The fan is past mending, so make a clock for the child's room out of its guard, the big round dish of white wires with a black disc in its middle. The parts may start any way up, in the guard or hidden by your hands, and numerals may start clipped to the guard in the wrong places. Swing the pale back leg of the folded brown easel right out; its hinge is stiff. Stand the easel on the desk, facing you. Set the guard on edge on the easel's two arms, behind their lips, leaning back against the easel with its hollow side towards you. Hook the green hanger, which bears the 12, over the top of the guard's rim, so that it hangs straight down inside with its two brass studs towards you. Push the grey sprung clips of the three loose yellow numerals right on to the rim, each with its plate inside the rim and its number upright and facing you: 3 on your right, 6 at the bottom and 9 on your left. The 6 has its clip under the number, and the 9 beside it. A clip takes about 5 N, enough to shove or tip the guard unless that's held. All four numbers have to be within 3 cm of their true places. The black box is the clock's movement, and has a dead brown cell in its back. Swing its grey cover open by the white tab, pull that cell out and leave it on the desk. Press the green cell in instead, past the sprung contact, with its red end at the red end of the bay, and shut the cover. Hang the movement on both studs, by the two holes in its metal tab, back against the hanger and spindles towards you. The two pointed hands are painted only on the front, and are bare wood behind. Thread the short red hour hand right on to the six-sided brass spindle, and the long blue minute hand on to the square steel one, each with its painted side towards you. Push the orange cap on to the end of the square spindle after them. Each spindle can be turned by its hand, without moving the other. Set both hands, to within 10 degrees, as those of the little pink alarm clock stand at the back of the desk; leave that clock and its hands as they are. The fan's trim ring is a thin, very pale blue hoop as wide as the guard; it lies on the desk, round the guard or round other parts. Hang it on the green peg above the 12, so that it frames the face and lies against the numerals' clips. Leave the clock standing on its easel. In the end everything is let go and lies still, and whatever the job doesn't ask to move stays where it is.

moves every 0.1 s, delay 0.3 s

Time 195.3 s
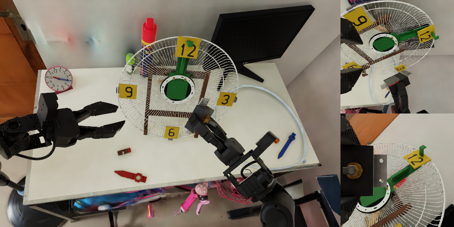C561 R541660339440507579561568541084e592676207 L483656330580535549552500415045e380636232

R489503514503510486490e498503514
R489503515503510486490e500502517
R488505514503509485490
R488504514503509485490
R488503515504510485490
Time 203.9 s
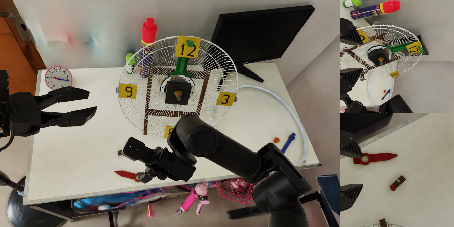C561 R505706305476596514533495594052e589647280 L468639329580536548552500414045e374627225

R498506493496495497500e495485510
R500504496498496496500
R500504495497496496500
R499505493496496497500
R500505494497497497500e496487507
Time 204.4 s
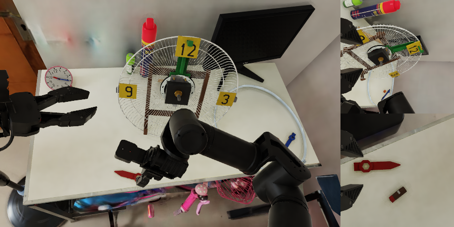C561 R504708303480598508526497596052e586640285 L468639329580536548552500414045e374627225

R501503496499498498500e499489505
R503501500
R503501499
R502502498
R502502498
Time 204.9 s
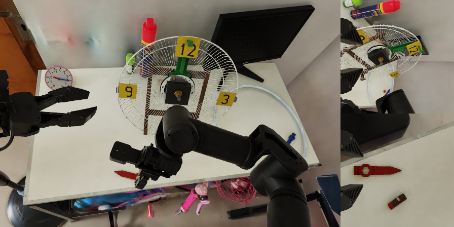C561 R503709301482598504522500598052e583637288 L468639329580536548552500414045e374627225

R502501498
R502501497
R502502497
R502502498
R502502498
R502502498
R502501498
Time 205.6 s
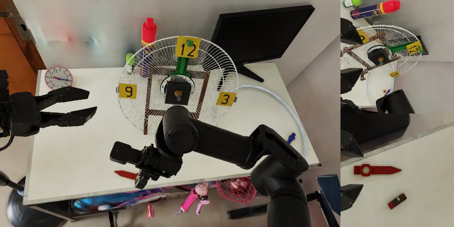C561 R503709301482598504522500598052e583638287 L468639329580536548552500414045e374627225

R502501497
R501514497
R500523497
R500523492
R499518494e504496500
R499516495e505490503
R503514499500499500500
R503512498
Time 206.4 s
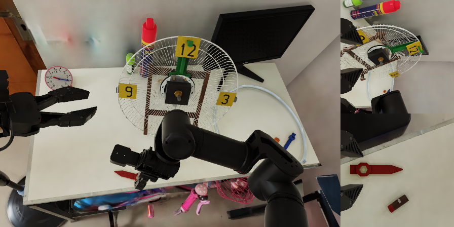C561 R501717301482598503522501597052e583641286 L468639329580536548552500414045e374627225

R503508497
R502507496e501487505
R501507497e501484507
R505508499
R503508498
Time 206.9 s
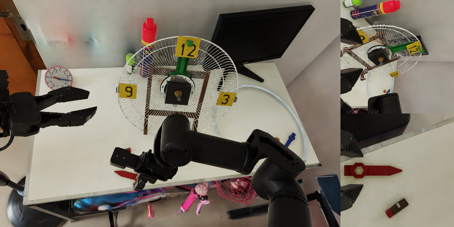C561 R501721301480598503522501598052e584639287 L468639329580536548552500414045e374627225

R502508498
R502506497499500499460e499495502
R502504496499500499460e499495502
R502502499500500499460
R502502499500500499469
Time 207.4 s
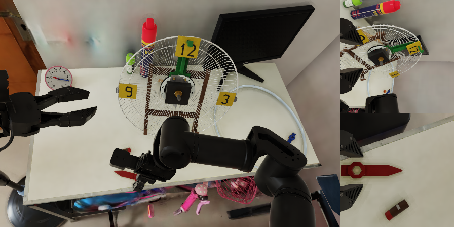C561 R501724301481598504522501598043e584635288 L468639329580536548552500414045e374627225

R502502498500500499469
R502502497499500499469
R502502497
R503502497
R503502497
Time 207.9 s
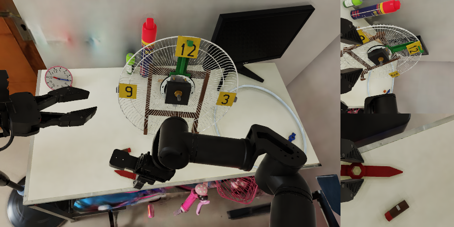C561 R501724301482598504522500598031e584634289 L468639329580536548552500414045e375628225

R503502497
R503502497
R503502497
R503502497
R503502498
R502502498
R502502498
R502502498
R502502498
R502502498
R502502498
R502502498
R502502498
R502502498
R502502498
R502489499 L509511501
R502476499 L519522502
R497465505 L527531500
R495475508503500502490 L517520499
R500479514507500503490e510479502 L517520499
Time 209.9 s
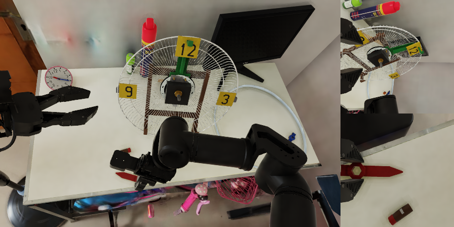C561 R503721299484599502522502598031e584632289 L471642330579535549552501415045e375629227

R505476518510501504490e518477500 L520524502
R508470522511501504490 L526531500
R504480513507500503490 L516520500
R505481517509501503490 L506508498
R508476524514501504490
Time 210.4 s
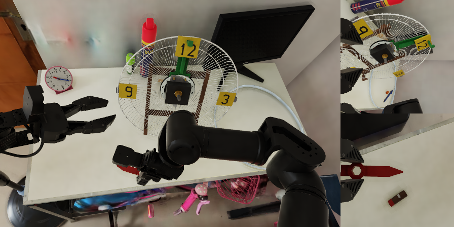C561 R505709304480597512522492597031e590625289 L481654331580536549552501415045e378635230

R508476524513501505490
R508476522513502505490
R510474525516503505490
R507479520513502504490
R508479519512502504490e515492491
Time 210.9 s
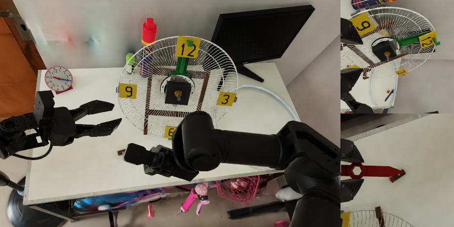C561 R510700313476592531524475594031e599621285 L482656331580536548552500414045e380637232

R510475524515504504490e517493489
R509479519512503503490
R507480518512503503490
R510475523516505503490
R507481516512503503490
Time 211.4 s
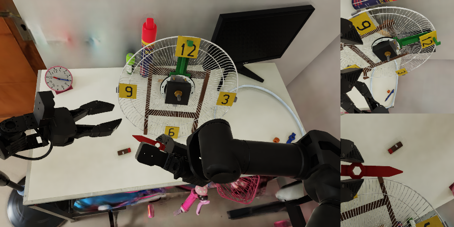C561 R516691323474581552530455584031e607619280 L482656331580536548552500414045e380637232

R507482515511503503490
R511477521515505503490
R507483515511504502490
R507483514511504502490
R509477521515505502490
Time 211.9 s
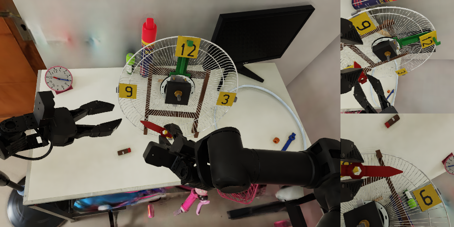C561 R522680333476565573538437568031e612619276 L482656331580536548552500414045e380637232

R507484514511503501490
R506487511509503501490
R507483514511503502490
R506484514510503502490
R505489509507503501490
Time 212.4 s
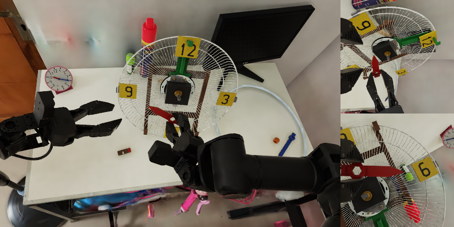C561 R527673341481549585542426552031e614621274 L482656331580536548552500414045e380637232

R502492509505502501490
R500494510504501501490
R500495510504501501490
R500496509503501502490
R500496508503501502490
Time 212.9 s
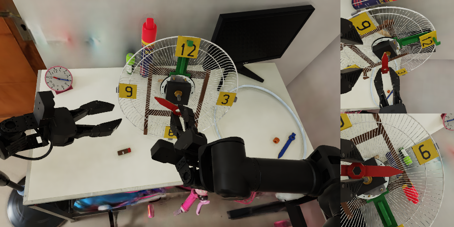C561 R530669346485539591544420541031e614622273 L482656331580536548552500414045e380637232

R500495508503501501490
R501495507503501501490
R499495506503500501490
R499496504
R499497502
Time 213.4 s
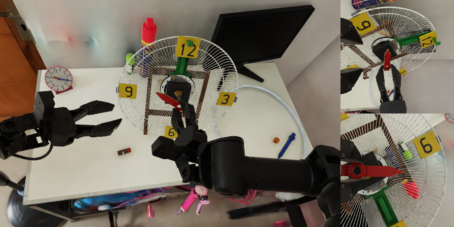C561 R530668349486535593545419537031e614622273 L482656331580536548552500414045e380637232

R499496502
R499496502
R499496502
R499496502
R500497502
R500497501
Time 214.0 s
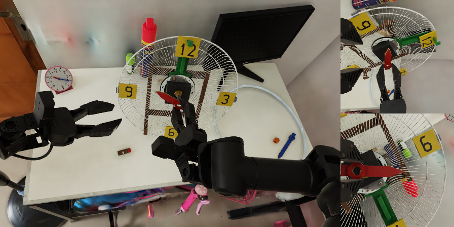C561 R530668350486534593545419536031e614622273 L482656331580536548552500414045e380637232

R500498501
R499498501
R499498501
R499498501
R499498500
R499498500
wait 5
R499500505500499502490
R500501510499498503490
R504505513
R503506513
